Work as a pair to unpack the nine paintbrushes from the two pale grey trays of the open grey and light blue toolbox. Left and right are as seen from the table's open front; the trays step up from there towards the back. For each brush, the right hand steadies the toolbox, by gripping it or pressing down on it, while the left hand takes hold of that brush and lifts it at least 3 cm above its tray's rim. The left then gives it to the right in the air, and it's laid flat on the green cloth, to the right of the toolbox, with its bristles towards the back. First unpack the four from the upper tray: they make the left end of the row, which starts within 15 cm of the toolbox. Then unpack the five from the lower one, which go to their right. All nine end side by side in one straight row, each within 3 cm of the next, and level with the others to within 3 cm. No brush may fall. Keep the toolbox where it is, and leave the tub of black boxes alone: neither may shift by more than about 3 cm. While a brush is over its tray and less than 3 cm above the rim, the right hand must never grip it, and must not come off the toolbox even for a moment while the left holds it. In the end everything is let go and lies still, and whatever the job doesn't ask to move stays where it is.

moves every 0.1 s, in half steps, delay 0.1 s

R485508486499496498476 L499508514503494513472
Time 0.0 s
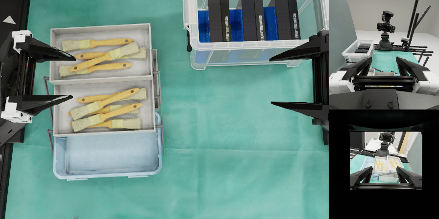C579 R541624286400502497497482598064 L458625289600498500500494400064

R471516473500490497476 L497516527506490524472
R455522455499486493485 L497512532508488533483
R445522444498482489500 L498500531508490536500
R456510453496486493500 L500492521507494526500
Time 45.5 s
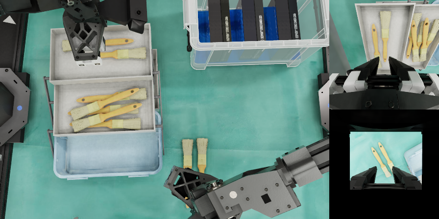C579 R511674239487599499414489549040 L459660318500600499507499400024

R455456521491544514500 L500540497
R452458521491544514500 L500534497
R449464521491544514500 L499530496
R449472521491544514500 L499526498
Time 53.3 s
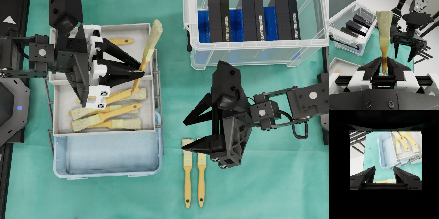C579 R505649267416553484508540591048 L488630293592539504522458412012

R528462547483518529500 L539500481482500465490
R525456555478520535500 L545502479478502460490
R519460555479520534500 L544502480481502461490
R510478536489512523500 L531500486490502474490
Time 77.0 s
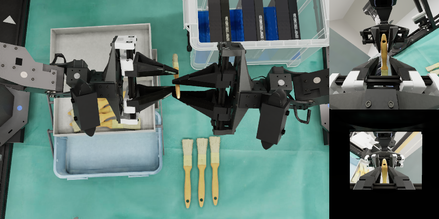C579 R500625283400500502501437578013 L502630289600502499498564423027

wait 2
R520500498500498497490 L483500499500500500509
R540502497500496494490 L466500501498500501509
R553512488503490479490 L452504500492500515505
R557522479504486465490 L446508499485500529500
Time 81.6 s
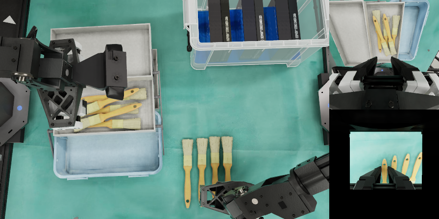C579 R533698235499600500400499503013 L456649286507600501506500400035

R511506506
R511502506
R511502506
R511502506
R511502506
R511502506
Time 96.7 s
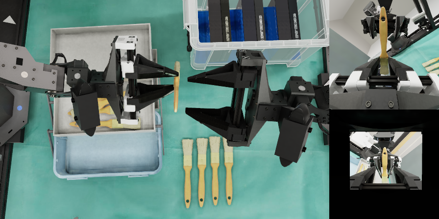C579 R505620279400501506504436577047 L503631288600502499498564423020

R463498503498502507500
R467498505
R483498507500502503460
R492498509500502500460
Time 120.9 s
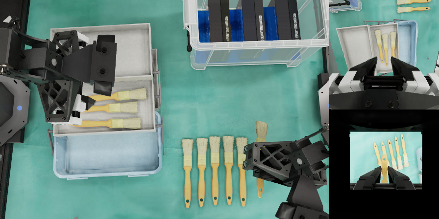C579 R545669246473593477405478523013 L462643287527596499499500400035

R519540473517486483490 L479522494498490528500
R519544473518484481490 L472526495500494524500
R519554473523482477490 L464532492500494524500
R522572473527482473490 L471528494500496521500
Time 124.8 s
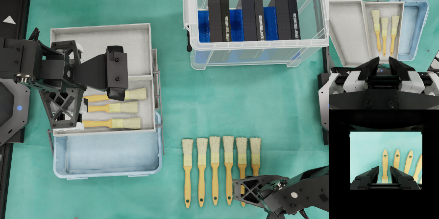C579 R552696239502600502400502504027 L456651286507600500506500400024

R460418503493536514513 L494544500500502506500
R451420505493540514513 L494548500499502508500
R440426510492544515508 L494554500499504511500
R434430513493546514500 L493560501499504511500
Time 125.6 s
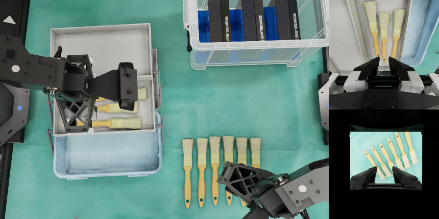C579 R537675240488599498413491549040 L455667286500600500505500400023

R411454517491546514500 L496540501
R408462517492546512500 L497536503
R405468517492546512500 L496532501
R404472518491544514500 L496530501
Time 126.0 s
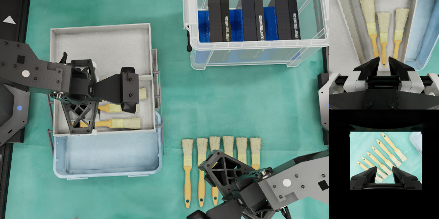C579 R522667242480598498433488573040 L454674286500600500505500400023

R434480516492528509500 L496518501
R431486515494530511500 L496516501
R420488515492536512500 L496518501
R435490514494528511500 L496514501
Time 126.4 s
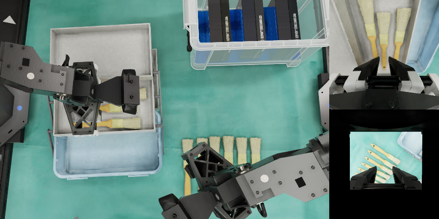C579 R513666243475597498447488584040 L454677286500600500505500400023

R430494517492530512500 L496508501
R418498516488536513500 L496504501
R433498514491526511500 L496504501
R432504517492528512500 L497502500
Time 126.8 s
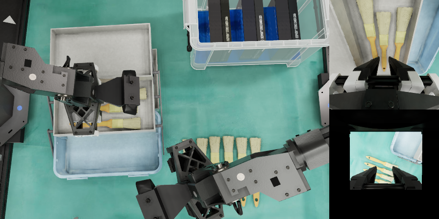C579 R502667245470595498463491593040 L454678286500600500505500400023

R424514514489534515500 L498502501
R437508513491526514500
R438520515489526512500
R437528513488528513500
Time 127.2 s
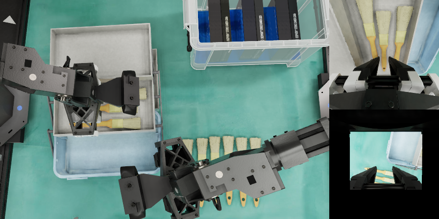C579 R494671245465594498479494598040 L454678286499600500504500400023

R441530512489526512500
R450528512494516511500
R458526510497510508500
R463522509497506508500
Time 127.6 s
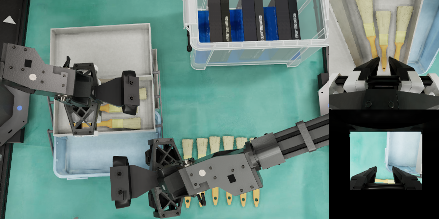C579 R486679246462592498491498600040 L454678286499600500504500400023

R468516509497506505500
R471504510497504505500
R478502511498504504500
R482500510500502506500
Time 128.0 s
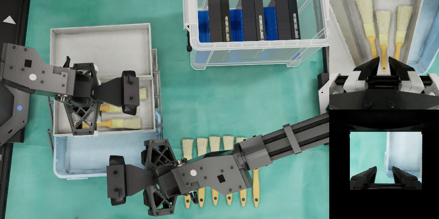C579 R484684246461592498492499600040 L454678286499600500505500400023

R484502509500502506500
R484502509500504506500
R488506511
R488508511
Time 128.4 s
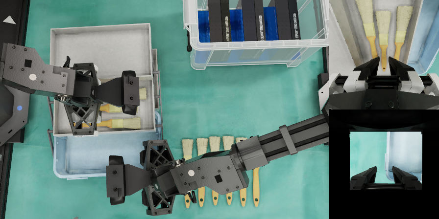C579 R483685246460592498493499600040 L454678286499600500505500400023

R491504511
R494500511
R494496511
R492494509
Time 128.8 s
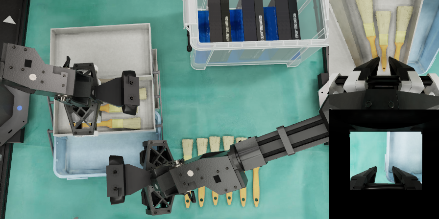C579 R483687246460592498493499600040 L454678286499600500505500400023

R491494511
R491494511
R494494511
R494494508
R495494504
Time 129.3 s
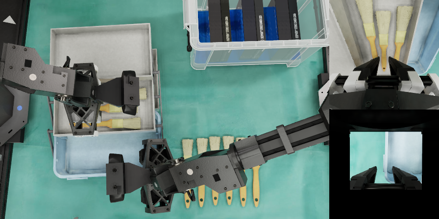C579 R482687247460591498494499600040 L454678286499600500504500400023

R497496500
R497496500
R499496498
R499496498
R499496498
R497496500
R497496500
R499496498
R499496498
R500496497
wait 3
R499496498498500501468 L500512500
R500496500498498501468 L503524500
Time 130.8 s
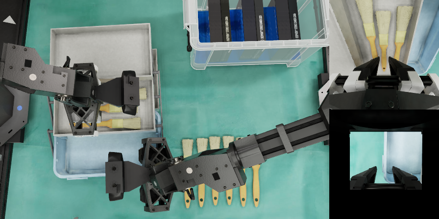C579 R482687247459591498494499600034 L454679286499600500504500400023

R500498500500498500479 L500526500
L500522500
L497514500
L497508500
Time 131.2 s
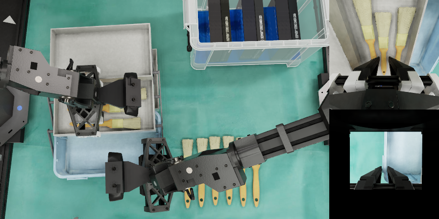C579 R482687247459591498494499600011 L454682286500600500505500400023

L498508501500498503483
L497508500500498503483
L497506500500500503491
L496504501500500503495
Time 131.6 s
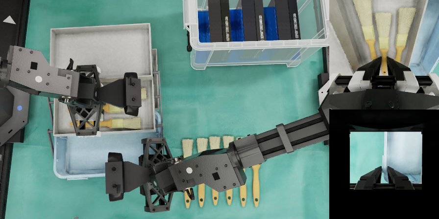C579 R482687247459591498493499600011 L455682286500600500505500400012

L496504501500498503495
L497504500500498503495
L497482500
L497460500
L503432500499498496490
L511412501499496487490
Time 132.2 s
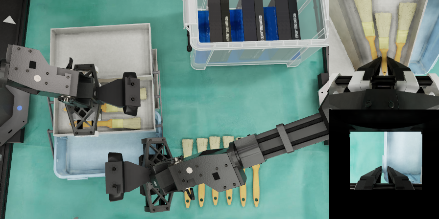C579 R482687247459591498493499600011 L453679286497600500505500400012

L514412501499496487490
L517410501499490477490
L521408503498486470490
L518420503498488470490
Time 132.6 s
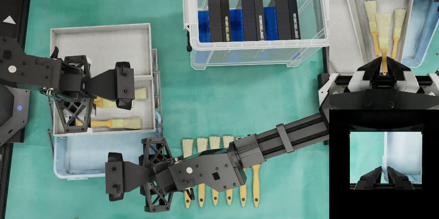C579 R482686247459591498493499600011 L454666285505600499507499400012

L524422503496486466490
L530418503497484460490
R500502500500500500530 L538414504494482454490
R498500501498500501530 L541418504493482453490
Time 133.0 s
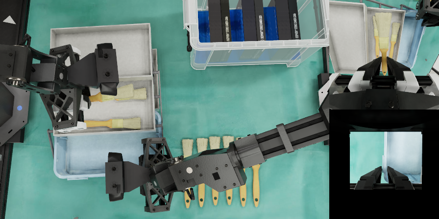C579 R482686247459591498493499600019 L458652286527596499516494401012

R511478504497502503521 L545426506493482453490
R526456509495502504500 L546432504492482454490
R539442517488506513500 L545442506491484457490
R544438523480510520500 L542452505491484460490
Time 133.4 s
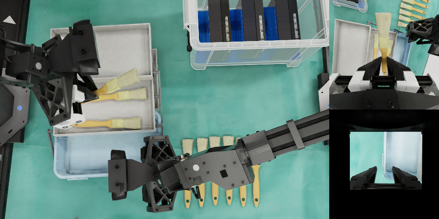C579 R485679248455589495494502600040 L466641286551586498523485404012

R537454524482510519500 L534466505493488468490
R539460529482510519508 L532472503492490470490
R542460532479512521508 L535476504492490467490
R535468531482512519505 L531480505492490473490
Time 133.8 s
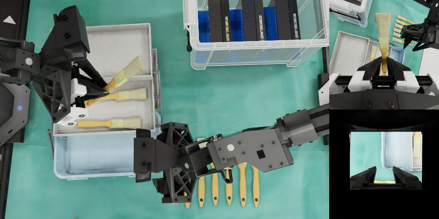C579 R491668252442580488498514599047 L472637287566575498526475407012

R538470534482514519500 L534480505492490470490
R542470538480514520500 L539478505491490468490
R538476534483512517500 L534480505492492470490
R537476539483514517500 L537484505492492470490
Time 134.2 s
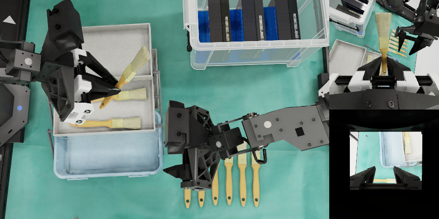C579 R496659257431570484502524597047 L477634287577564499526467409012

R540474542480516520500 L541486504489492467490
R532482536483514517500 L535490504492494473490
R531482542483514517500 L538492504489494470490
R534482545480516520500 L544492504488494465490
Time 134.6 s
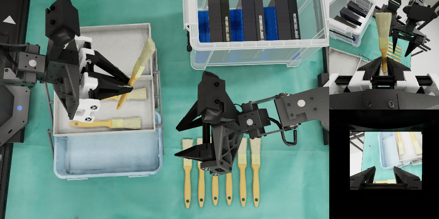C579 R502651264420558483505535594047 L483632287587549499523458412012

R525492537486514515500 L537494505490494474490
R522492540485514519500 L537494505488494471490
R526490544483516523500 L544496504485494465490
R522482550480518528500 L552496505484496458490
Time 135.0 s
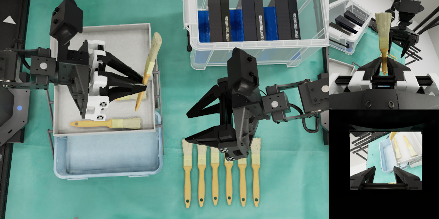C579 R507644271411543486508546589047 L489631288594533499518448416012

R517486549483518529500 L549496505486498459490
R509504532488512516500 L534496502492498470490
R503512524489510515500 L531498502493498477490
R497514521489510512500 L533498501493500480490
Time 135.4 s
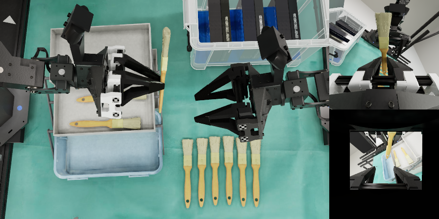C579 R510636278403522491505556583047 L498631289599511500507438422012

R494516521489510512500 L534494499494500481490
R495524515491508508500 L528490499495500483490
R488530511494506505500 L518486500498500489490
R484534509494506502500 L511484498498500491490
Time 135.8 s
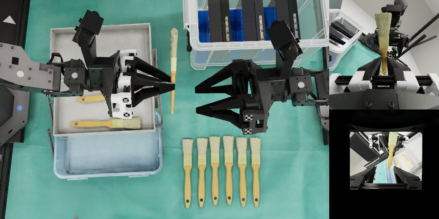C579 R510633281401510495502561579047 L501632289600504500503435424012

R481536509494504502500 L507484499499500493490
R480534507495504504500 L506482498500502494490
R478534506495504504500 L504484499
R481536506 L504482499
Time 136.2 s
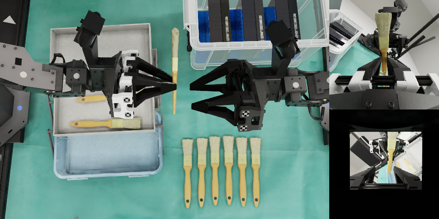C579 R507632282400503497500563577047 L502632288600504500502435424012

R487536503 L504486502
R490536501499502493500 L503492500
R492534499499500493500 L501496502
R492534499499500493500
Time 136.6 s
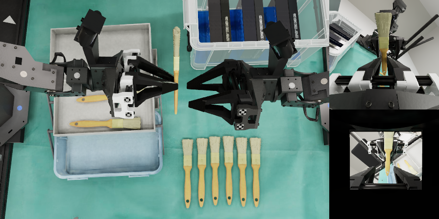C579 R506632283400500498499565576047 L502631288600502499501435424012

R492536497501500492500
R496526498
R497514500
R499508498
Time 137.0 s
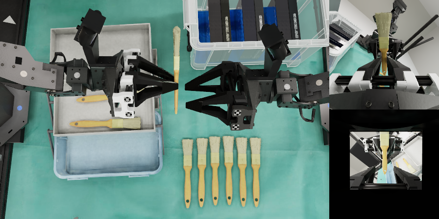C579 R505636283400503499501565576047 L502631288600502499501435424012

R500506497
hold
hold
hold
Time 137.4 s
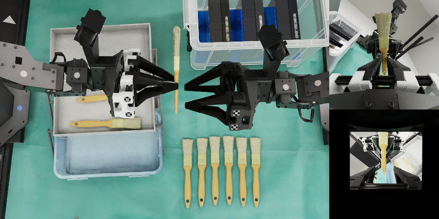C579 R505637283400504499502565576047 L502631288600502499501435424012

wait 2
R485500495500498503500
R471502494498498504500
R465498494
R466492495
R479490497498500504460
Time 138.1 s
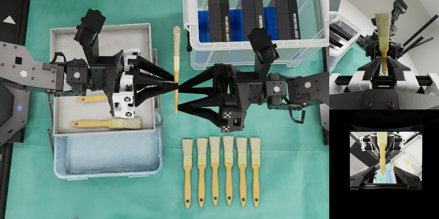C579 R501638283400503498501565576047 L502630288600502499501435424012

R487490498498500504460
R495490497498500504472
R496494501498500501491
R496494501498500501494
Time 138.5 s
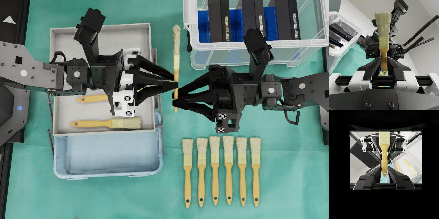C579 R500638282400502498500565576013 L503631289600502500501435424012

R496494501498500501494
R497494503498500501494
R497494503 L499498498500500500517
R496494501 L499498498500500500517
R497496500 L499500498500500500513
hold
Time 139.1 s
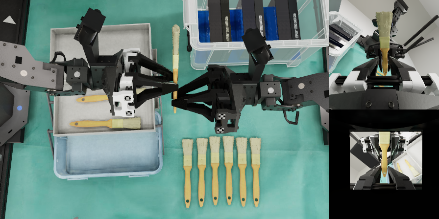C579 R499637282400502498499565576013 L503631289600502500501435424027

hold
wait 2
R521500500497500497490 L485498498500500500508
R540502500495500494490 L469498498500500500508
R551506495483498483490 L456508499506500513505
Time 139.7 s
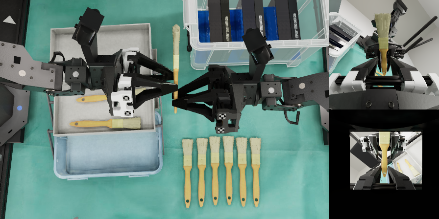C579 R500637282400502498500566576013 L501629289600501500500435424032

R553508488475496474490 L450518501511500528500
R552514481469494468490 L452520500513500536500
R551518473470494465490 L455524500514502541500
R550524469471494464490 L457526500514502543500
